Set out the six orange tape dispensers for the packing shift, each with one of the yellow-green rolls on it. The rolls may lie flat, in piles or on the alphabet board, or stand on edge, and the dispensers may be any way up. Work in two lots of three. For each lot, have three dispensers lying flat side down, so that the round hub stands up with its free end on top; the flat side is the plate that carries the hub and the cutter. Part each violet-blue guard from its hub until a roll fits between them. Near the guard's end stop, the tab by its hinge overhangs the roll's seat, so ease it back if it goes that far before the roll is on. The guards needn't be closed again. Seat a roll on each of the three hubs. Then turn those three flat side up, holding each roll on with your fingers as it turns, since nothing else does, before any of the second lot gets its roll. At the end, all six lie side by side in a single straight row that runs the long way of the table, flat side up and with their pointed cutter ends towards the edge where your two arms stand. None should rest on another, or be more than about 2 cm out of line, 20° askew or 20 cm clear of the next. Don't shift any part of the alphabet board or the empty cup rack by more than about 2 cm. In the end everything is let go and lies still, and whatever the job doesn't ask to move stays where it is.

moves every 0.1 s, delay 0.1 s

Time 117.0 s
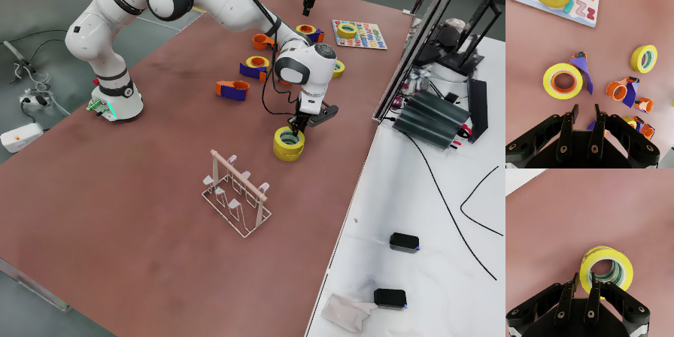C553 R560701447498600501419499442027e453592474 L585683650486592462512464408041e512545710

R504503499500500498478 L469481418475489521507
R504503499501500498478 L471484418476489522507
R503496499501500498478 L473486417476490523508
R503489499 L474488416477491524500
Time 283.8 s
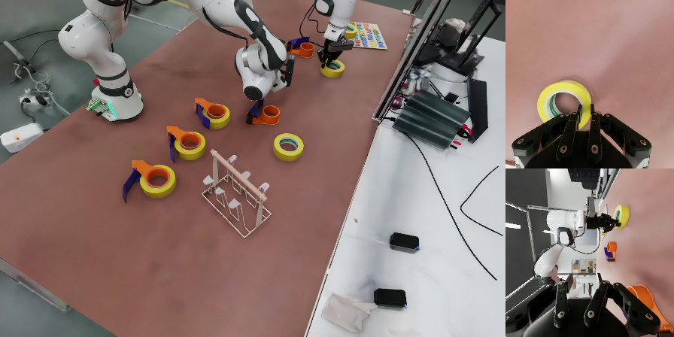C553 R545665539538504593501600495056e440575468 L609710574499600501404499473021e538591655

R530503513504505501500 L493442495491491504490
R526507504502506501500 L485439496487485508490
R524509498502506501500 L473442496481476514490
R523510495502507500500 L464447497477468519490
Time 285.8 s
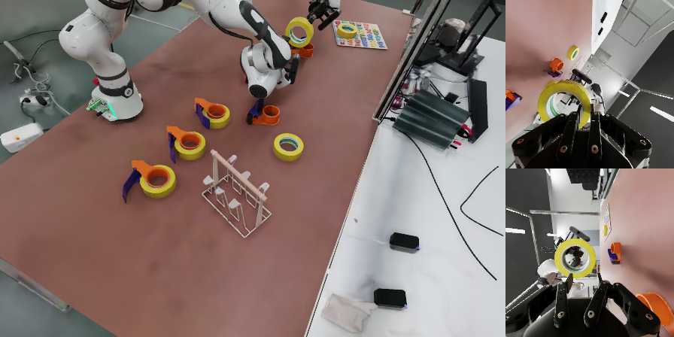C553 R550664544539501592499600499056e443578469 L570647554460503409552419474021e541564685

R511507499500503499500 L491493503501501508490
R510507499 L492494504501501507490
R509506499 L491494504502502506490
R509505499 L491495504502502506490
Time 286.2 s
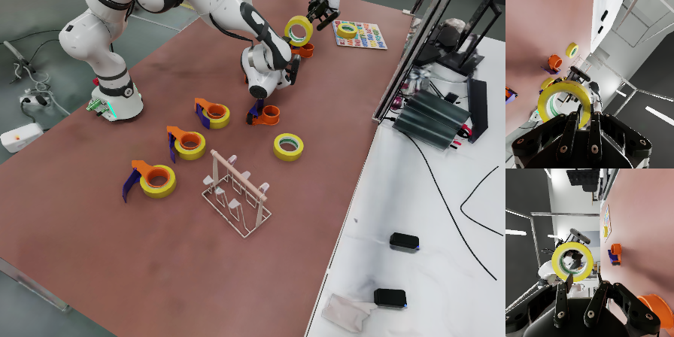C553 R551665544540501592499600500056e444579469 L570646554460501408555420475021e541564685

R508505499 L490495503502502506490
R508505499 L490495503502502506490
R508505499 L490495503501502506490
R508505499 L490495503501502506490
R508505499 L490495503501502505490
R507505500 L491495503502502505490
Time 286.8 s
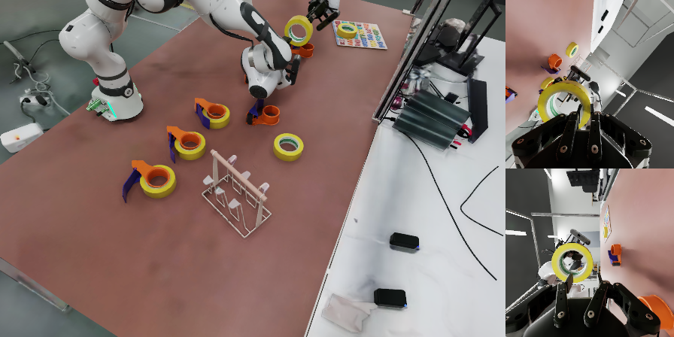C553 R552665544541501591499600500056e444579469 L570646554460501408555420475021e542564685

R505505500 L491495503502501505490
R503503500 L491495503502501505490
R502502499 L491495503502501505490
L491495503502501505490
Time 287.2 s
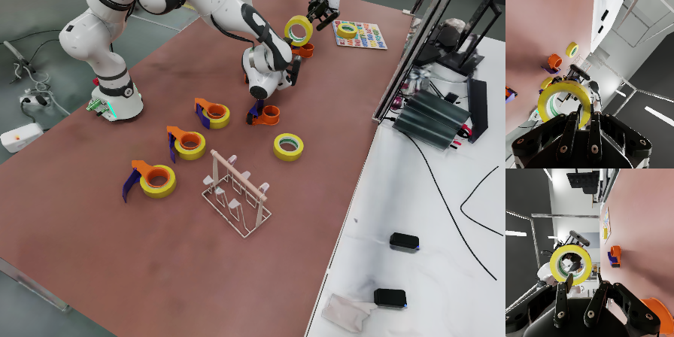C553 R553666544541501591499600500056e444580469 L570646554460501408555421475021e542564685

L491495503502501505490
L492496504501501504490
L494497504501501503490
L496497504
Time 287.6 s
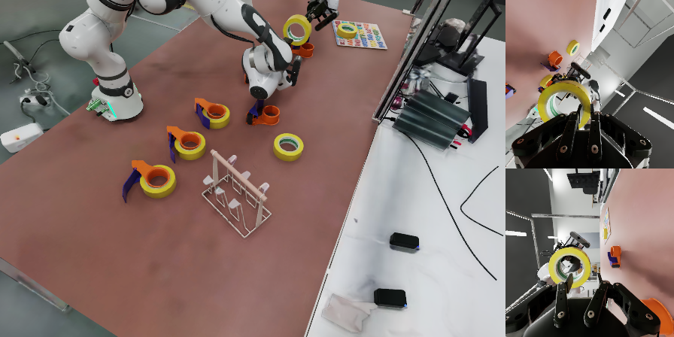C553 R553666544542501591499600500056e445580469 L568645554459500409558423474021e542564685

L497496503
L497496503
L497496503
L498496503
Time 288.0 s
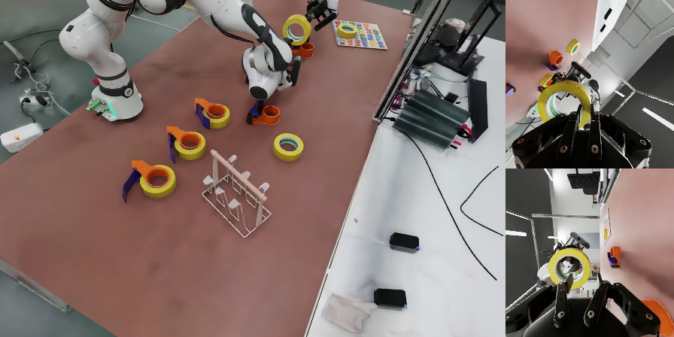C553 R553666544542501591500600499056e445580469 L568645554459500409559423474021e542564685

L498497503
L498499502
L498500502
hold
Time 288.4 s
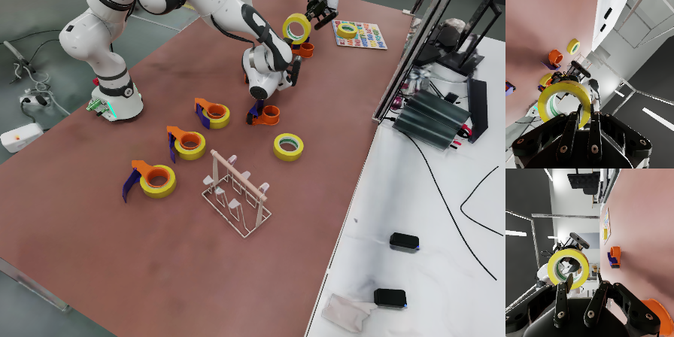C553 R553666544542501591500600499056e445580470 L568644555459500409559424474021e541563686

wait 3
R503499507501499500500
R506498513501498500500
R508498519502496500500
R510498522502496500500
R509499520502496501500
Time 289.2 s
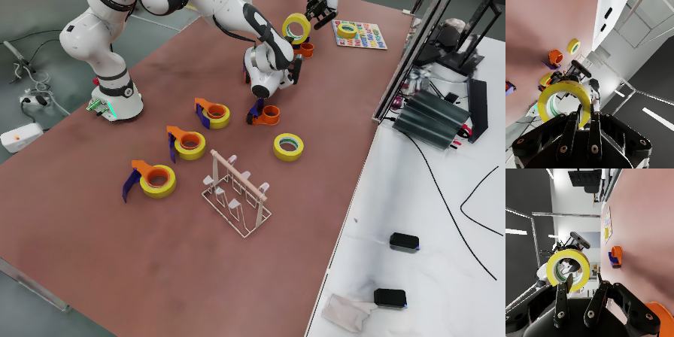C553 R555665547540500591501600500056e446581471 L567644555459500409559424474021e541563686

R508500517501497501500
R507500514
R506500512
R506499512
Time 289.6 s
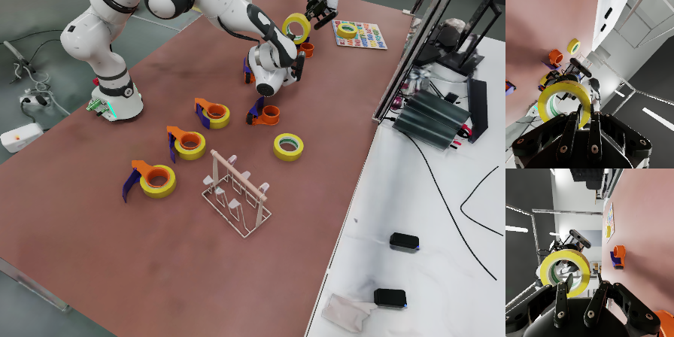C553 R557666552538498592503600501056e448584473 L567644555459500409559424474021e541563686

R506499512501499503500
R504498509501500503500
R503499506501500503500
R502499502501500503460
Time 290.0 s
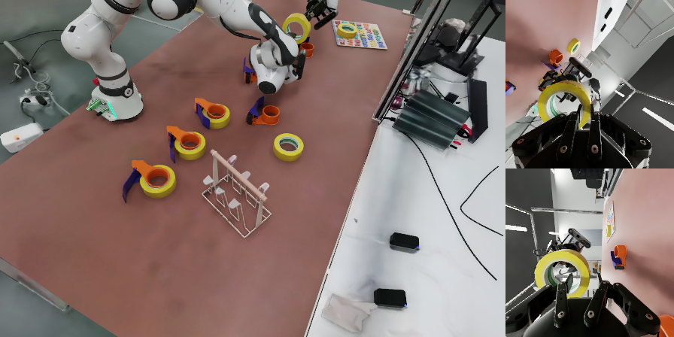C553 R558666555538498593503600501056e449585474 L567644555459500409559424474021e541563686

R502498501501500503460
R502498500501500503460
R502498500501500503463
R502498500501500503477
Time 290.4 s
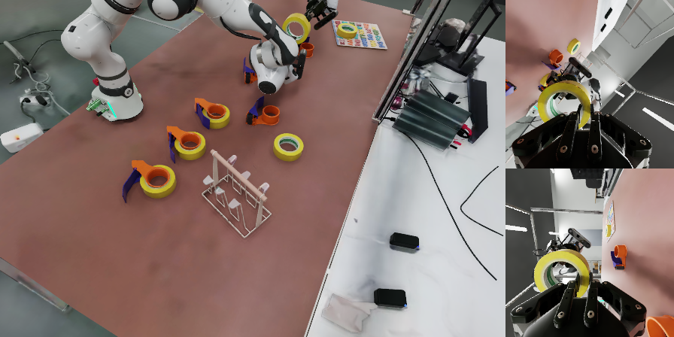C553 R558666556538498593503600501022e449586474 L567644555459500409559424474021e541563686

R502499500500500503477
R502499500500500502477
hold
hold
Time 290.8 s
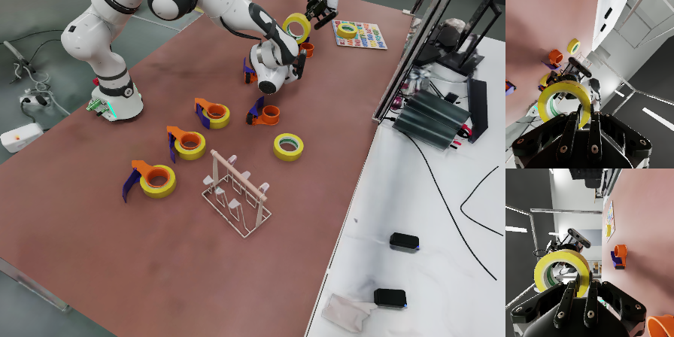C553 R558666556538498593501600501022e449586474 L567644555459500409559424474021e541563686

hold
hold
hold
hold
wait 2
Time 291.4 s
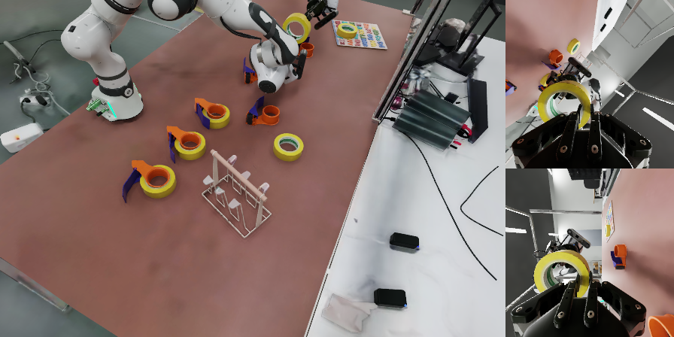C553 R558665556538499592500600501022e449586474 L568644555459500409559423474021e541563686

L499501499
L499501499
L499501499
L498501499
L498502499
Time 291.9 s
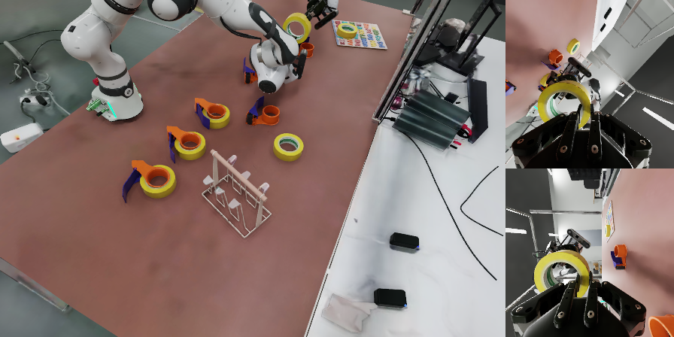C553 R559665556538499592500600501022e449586474 L568644555459500409559423474021e541563686

L498502499
L498502499
L498502499
L498502499
L498502499
L498502499
L498502499
L498502499
L498502499
L498502499
L498502499
L499502499501500500531
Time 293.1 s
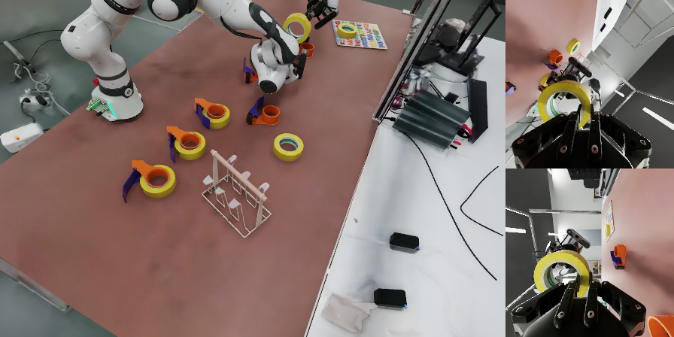C553 R559665556538499593500600501022e449586474 L568644555459500409559423474021e541563686

L499501499500500500531
L499501499500500500531
R499499501 L502500500500500500521
R497498503 L508500502500499500508
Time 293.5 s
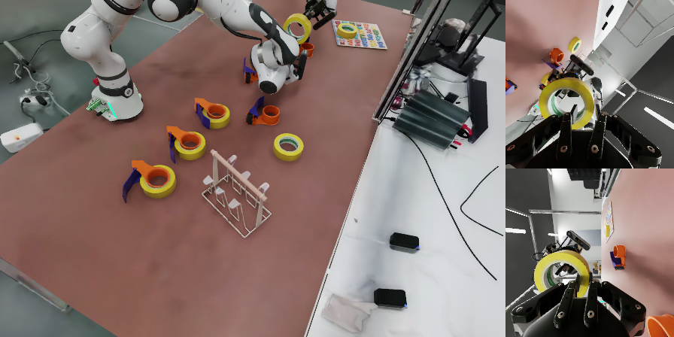C553 R559666555538499592500600501022e449586473 L565645554457500410558424472048e541563686

R497498503 L511500503
R497498503 L513499504
R497498503 L513499504
R497498503 L513499504
R497498503 L513499504
R497498503 L513499504
R497498503 L512499503
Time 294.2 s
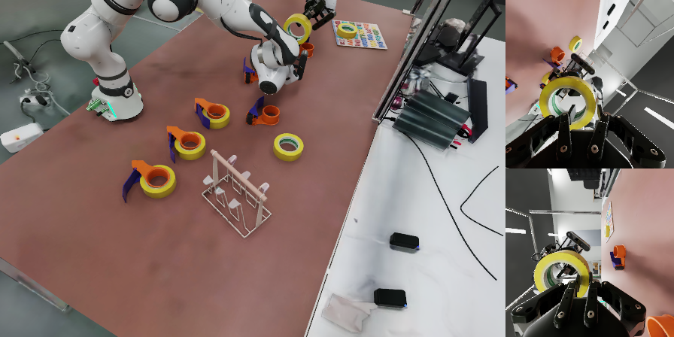C553 R559666555538499592500600501022e449586473 L565645554457500410559424472052e541563685

R497498502 L513498509
R498498501 L512498514
R495498494 L516498528
R493498487 L519498542
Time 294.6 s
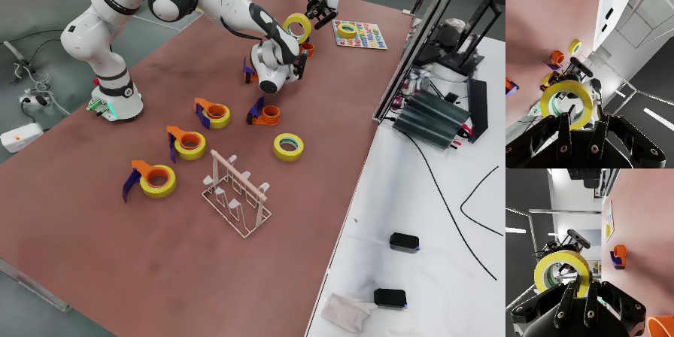C553 R559666556538499593500600501022e449586473 L568645557458501409559424473052e541563687

R491499482 L518498543500500499500
R488500478 L515497539
R486503483493498497490 L517500535503499492500
R485504490486496495490 L519504533505500487500
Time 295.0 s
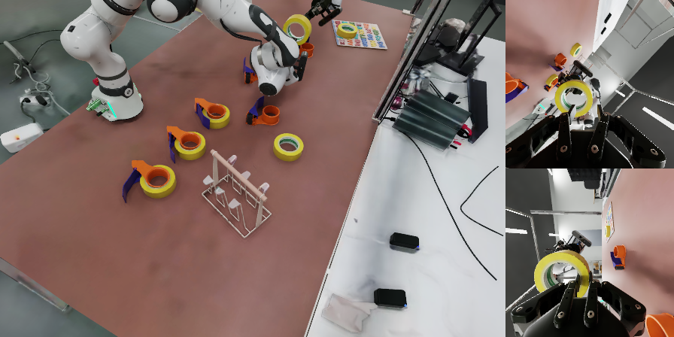C553 R559666553538499592500600501021e449586472 L575646568458501409558423472052e542562691

R482506498475493491490 L531511544508501477500
R481508503466490488490 L543517554510502470500
R480509506459486485490 L553521563511504464500
R480509507456483483490 L558522565511506462500
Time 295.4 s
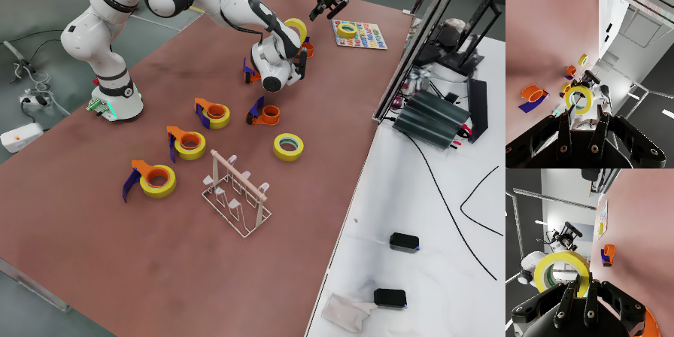C553 R555671552530516594510597480021e447583475 L585651582457519411541417463052e541559695

R481509506457479482490 L560523564511508461500
R483510504458477483490 L560524562512511462500
R486511502460475486490 L560525560512514463500
R489512501462473487490 L561525560512516464500
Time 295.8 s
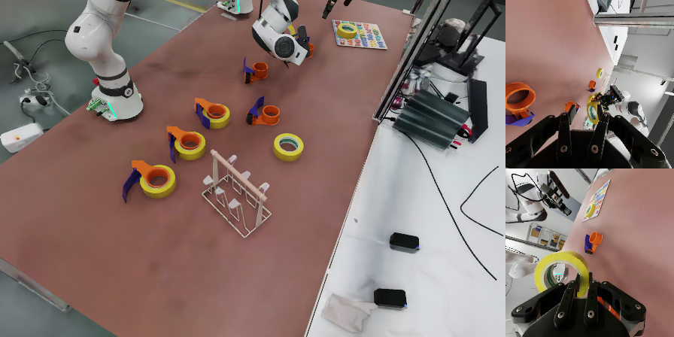C553 R549675556514553584537576446021e442576485 L602659604462547420505415448052e540557699

R491512501464471489490 L562525559513518465500
R492512501466469490490 L563527559513520466500
R492512502468467494490 L564529558514522468500
R494514502469465496490 L565531558514524470500
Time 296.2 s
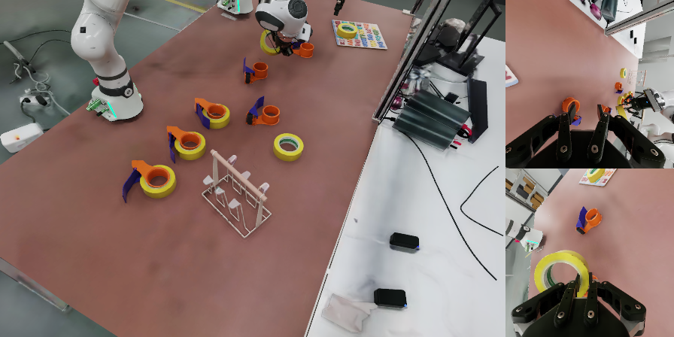C553 R543680558497581559565546440021e441576494 L620666626470571437467430437052e541558701

R497517502471464499490 L566533558515525472500
R499519503472463501490 L567533558516527474500
R502520503476468503490 L567533558517528476500
R505519504480471503490 L567533558518529478500
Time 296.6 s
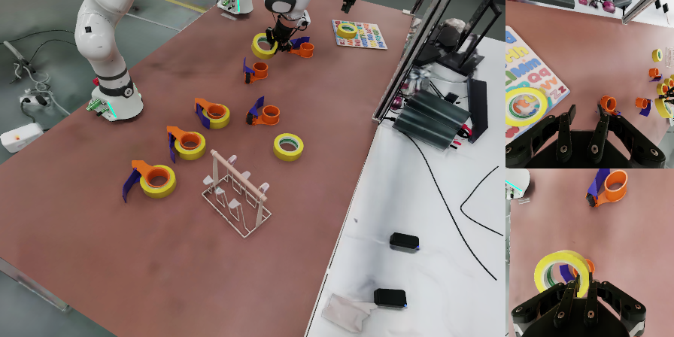C553 R537684559480594527586530459021e444582503 L638674647481589458435457438052e546561701

R509525502487479502490 L568533558519530480500
R511530499492486502490 L568533558520531482500
R511528496496492501490 L563531553519530485500
R510523494497496500490 L558529547518528487500
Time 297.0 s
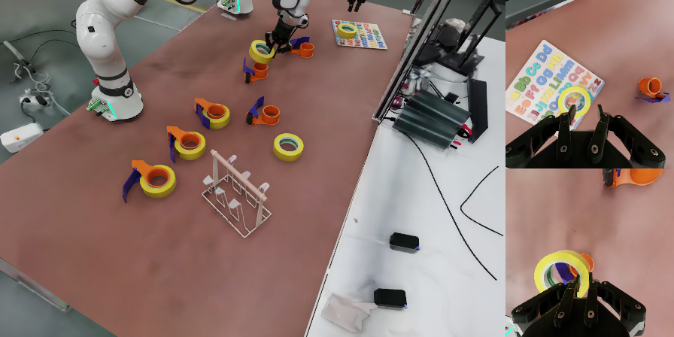C553 R536692561473596509592529474021e449595511 L656681668492598483414484452052e553568700

R508512494498497499490 L545530532513522491500
R506502496 L533532519509517494500
R506496497 L521531507505512497500
R506494498 L514528500503508498500
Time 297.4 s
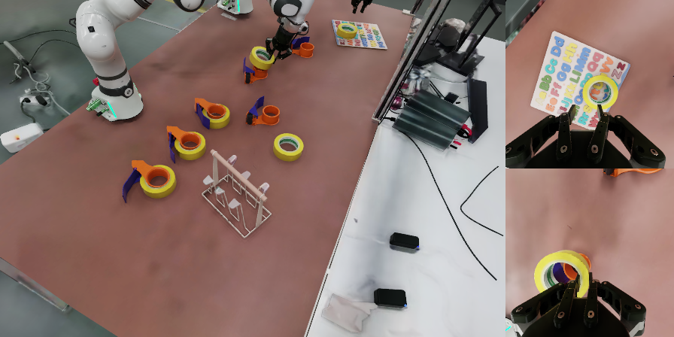C553 R537697560472596508592529475021e451600511 L668689680499600498406498467052e559575699

R505495498 L510519497502506499500
R504496497 L508512496501506499500
R503497497 L506506496500505499500
R503497497 L506504496500505499500
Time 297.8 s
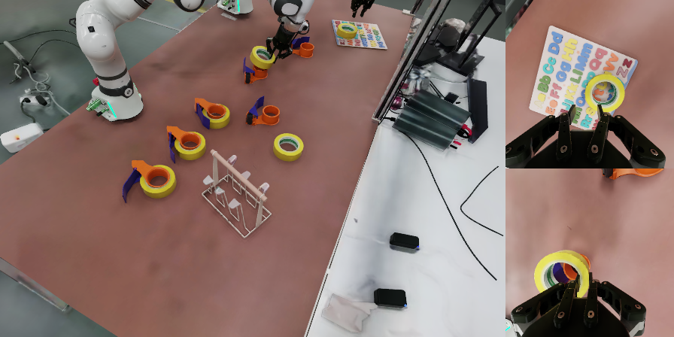C553 R538697560472596508592529475021e451600511 L669694681499600500405499469052e562578698

R503497497 L505504496500505499500
R503497497 L505505496500505499500
R503497497 L504505496500505499500
R503497497 L504505496500505499500
R503497497 L504505496500505499500
R501498498 L503506496500505499500
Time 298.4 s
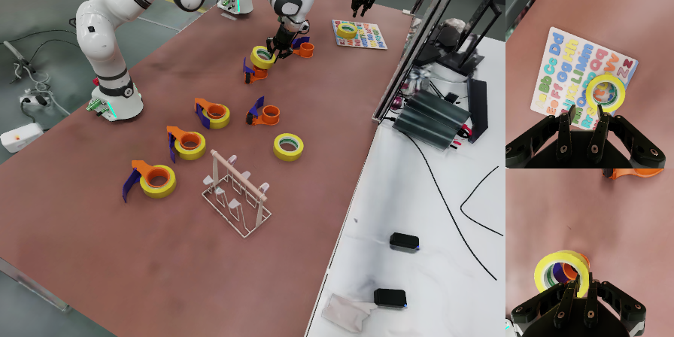C553 R538696560473596507593528476021e451600511 L670694680500600500405499469052e562578698

L503506496500505500500
L503506497500504500500
L503505497500503500500
L503505497
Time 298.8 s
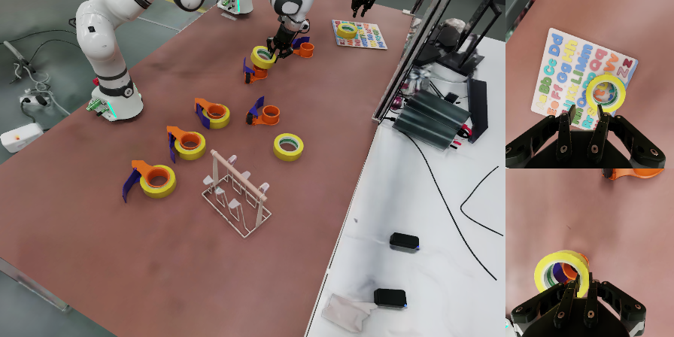C553 R538696560473596507593528476021e451600512 L670694680500600500404500471052e562578698

L503505497
L503505497
L503505497
L503505497
L503504497
L503503498
L502501498
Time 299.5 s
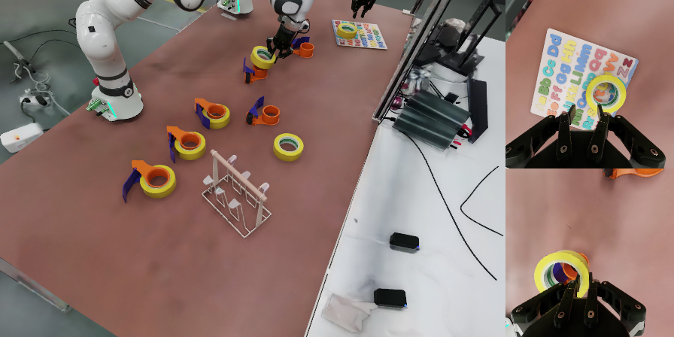C553 R538696560473596506593528476021e451600512 L670695680500600500404500473052e562579698

hold
hold
hold
hold
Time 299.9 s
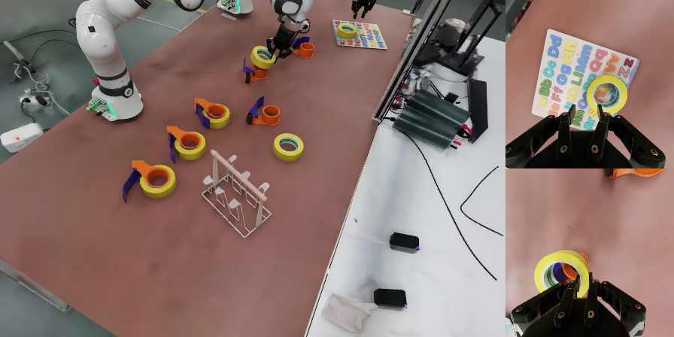C553 R538696560473596506593528476021e451600512 L671695680500600501404500474052e563580697

hold
R501505500 L498508498
R501510500 L498517496
R502515500 L498526493
R502520501500500501490 L498533491
R504522501 L498534490
R505522502 L498532490
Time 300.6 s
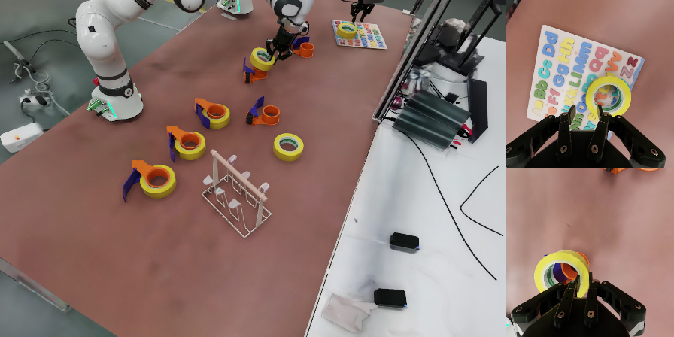C553 R538699559472596506593529476021e451601512 L671702679500600501403500474052e564582696

R506518502 L499523491
R506513502 L500516491
R504508503 L501507492498498501500
R501505504 L501502493498498501500
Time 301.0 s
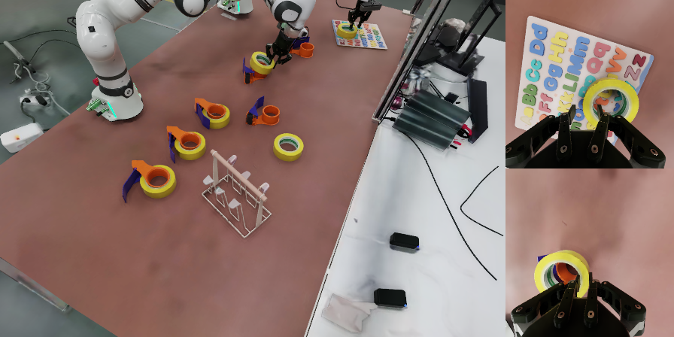C553 R538704559471596505593530476021e452605512 L670710678500600502403500475052e566586695

R499504504 L500500493498498501500
R497504505 L499500494498497501500
R495504504 L497500494498497501460
R493504503 L497501494498497501460
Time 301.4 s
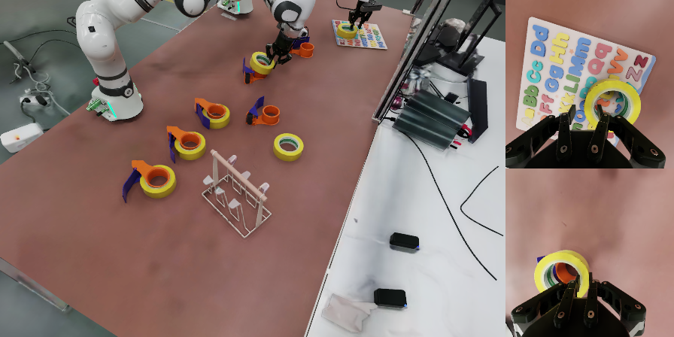C553 R538704560471596505593529477021e452605513 L671710678500600502403501476052e566587695

R491503503 L497501494498497501460
R489502502 L497501495498497501466
R489500502500500498490 L497501496498497501479
R489498502500500496490 L497501496498497501479
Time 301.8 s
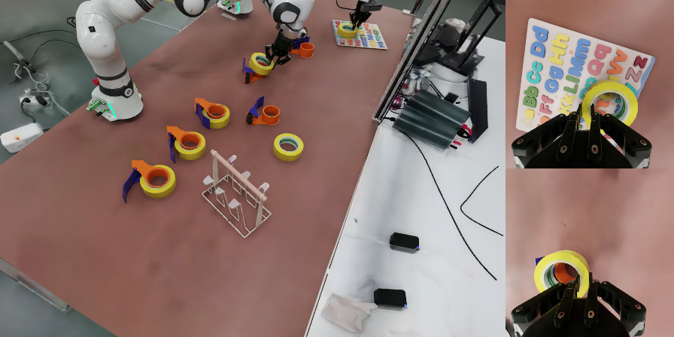C553 R537706561472596505593529477021e452604513 L671710677500600502403501476022e566587695

R489496501499500494490 L497494496498497501479
R488495500499501494490 L497487496498497501490
R486494498499501494490 L496469495498498501490
R486494497498502494490 L493453494499499502490
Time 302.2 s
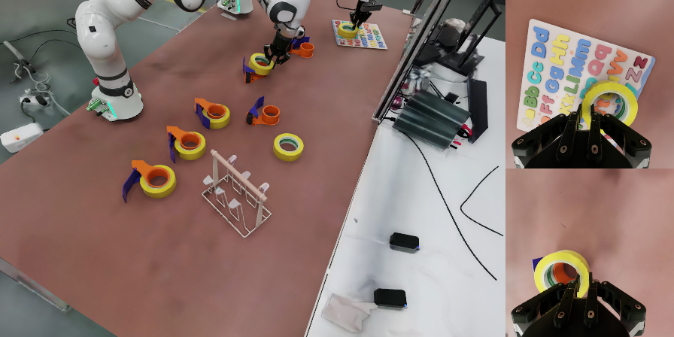C553 R537706562477597505595524479021e450600514 L671709677501600502403501476022e566586695

R487494495498502493490 L481448484500505503490
R487495495498503493490 L469449476501511503490
R487495495498503493490 L451460461503521503490
R487495495498503494490 L435471452505529504490
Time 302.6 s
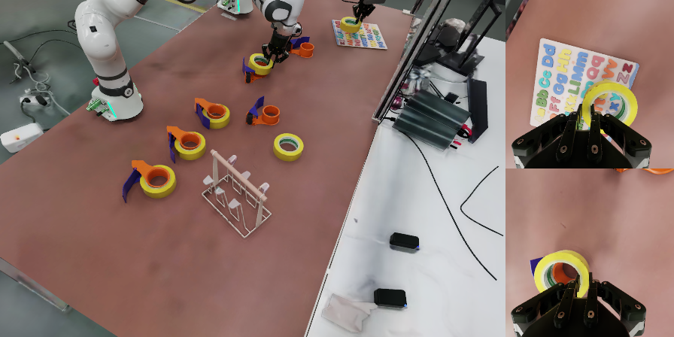C553 R536706563483599503596517479021e448595514 L670697672501600501402501482022e562581694

R488495495498503494490 L424477445506534505490
R489494495498503494490 L420479443507537506490
R489495495498504495490 L420477445507538506490
R489495495499504497490 L421476447507538506490
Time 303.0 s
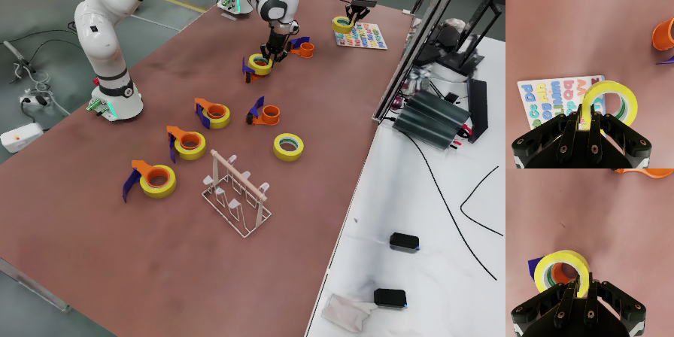C553 R536705563488599502597512479021e445591515 L652693652498600506401497516022e554573689

R490496495499504498490 L423475450507538507490
R491496495499503498490 L425475451507538507490
R492497495499503498490 L427475451507539507490
R492497496500503499490 L429475451506539507490
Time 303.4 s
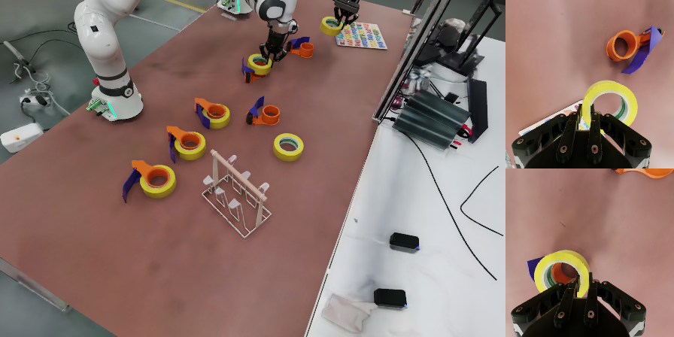C553 R535705562490599501597510479021e444589515 L631688632495599513416489553022e546568685

R492497496500503499490 L430476451506538508490
R492496496500503499490 L431476452506538508490
R492496496500503499490 L437478454506536508490
R492496496500503499490 L443480456506534508490
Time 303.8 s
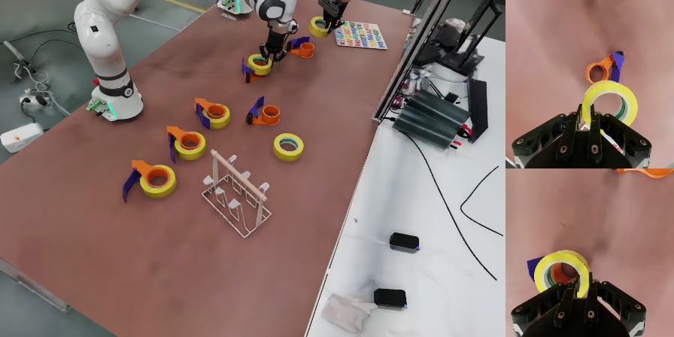C553 R535705562490599501597510479021e444589515 L609684614493598519445480581022e540566680

R492496496500503499490 L458495466505527506490
R492496496500503499490 L472510475505521504490
R491498496500503499490 L488529488504513502490
R491500496 L498541497503507502490
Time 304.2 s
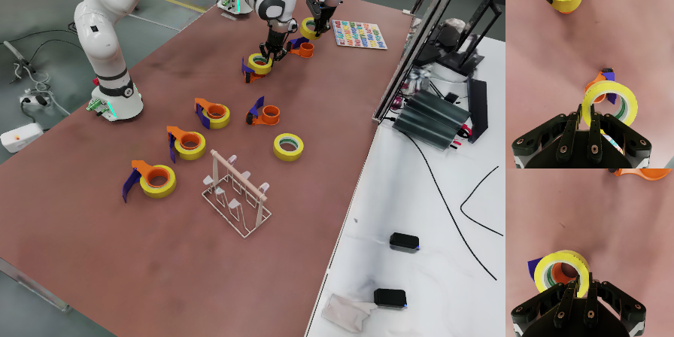C553 R535704562491600502597509478021e444588515 L594684602492597524470475592022e537567675

R492503496 L504537500502504501490
R494505497 L506528500
R495507498 L507512500
R495507498 L507499500
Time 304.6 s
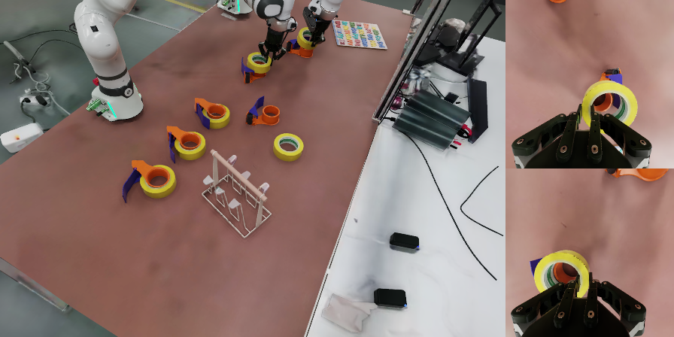C553 R534702562492600502597508477021e442586514 L592697601491596527474472592022e541573671

R495507498 L506492500
R496506498 L506490501
R496506498 L503491502
R496506498 L501493503
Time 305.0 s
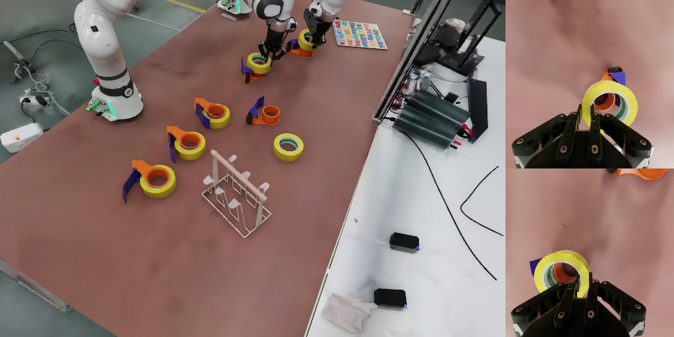C553 R534703562492600502597508477021e442586514 L594697600492596526474472593022e542574671

R496506498 L500494504
R496506498 L499494504
R496506498 L499494504
R497505499 L499494504
R498504499 L499494503
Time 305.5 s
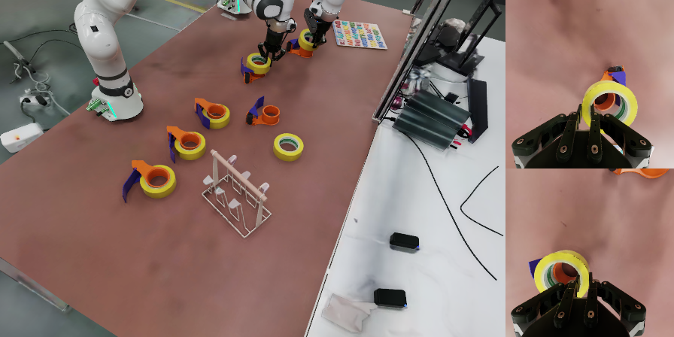C553 R534703561491600501597509476021e442586514 L594697600492596526474473593022e542574671

R499502500 L499494504
L499494503
L498494503
L498494503
L498494503
L498494503
L498494503
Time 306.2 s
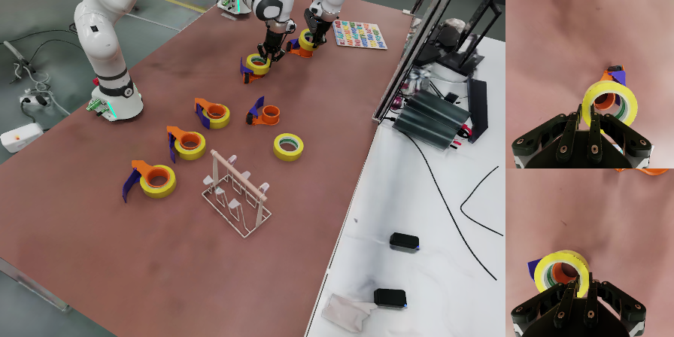C553 R533704561491600501597509476021e442586514 L594697601492596526475473593022e542574671

L498494503
L497496504
L497497503
L497499503
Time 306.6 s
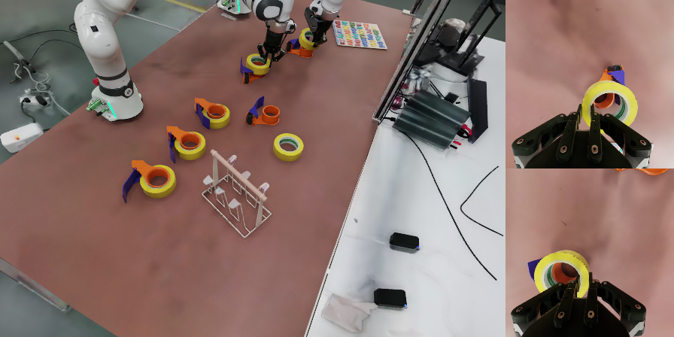C553 R533704561491600501597509476021e442586514 L595696600493596526475473593022e542573672

L497500503
L497500504
L497500504
L497500503
L498500503
R500500500500500500518 L498505503
R500500500500500500518 L497510503
R500500500500500500518 L497516502501501500490
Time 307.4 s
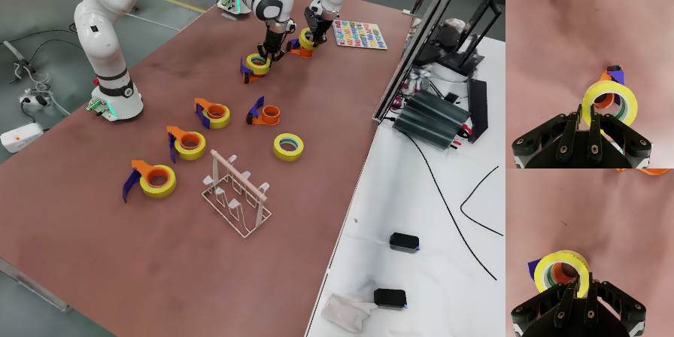C553 R533704561491600501597509476026e442586514 L594696601493596527475472593021e542573672

R500500500500500500510 L498520501
R500493499 L499523499501501500490
R500486499 L500525497
R500471497 L500522495
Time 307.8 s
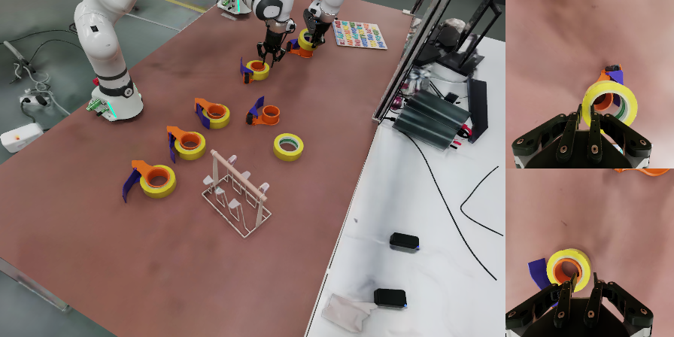C553 R533703561491600501597509476040e442585514 L594699603492595529477470593021e542574671

R499458494 L501519493
R501461478499502501500 L501514495
R503468464499504501500 L501511497
R507483440499507501500 L500510500
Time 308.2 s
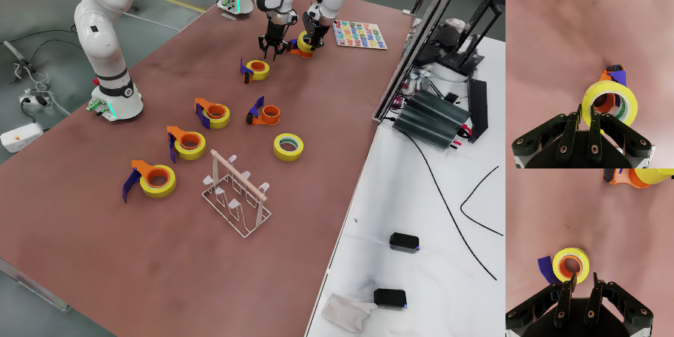C553 R535693560493600501597507476040e440581512 L593702603492595529477470593022e543576670

R509496423499509501500 L500509502
R510503411499510501500 L499509504
R512504408499509500500 L499508505
R512503409499508499500 L499507506
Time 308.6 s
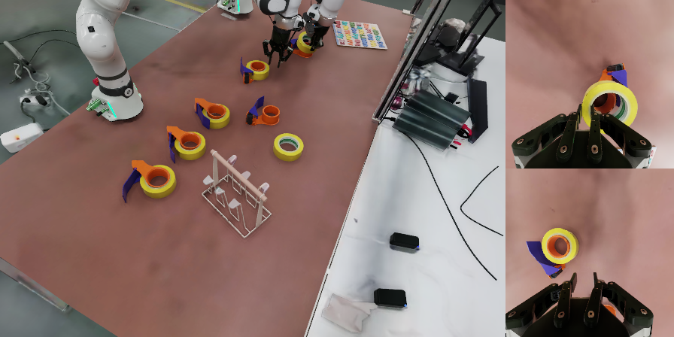C553 R539690538493600501593507465040e440577504 L593703603492595529477470593022e543576670

R512501412500508498500 L498505507
R513500414500508498500 L498504506498500498490
R513500415500508498500 L498503506496500497490
R514500415500508499506 L498503506494500497490
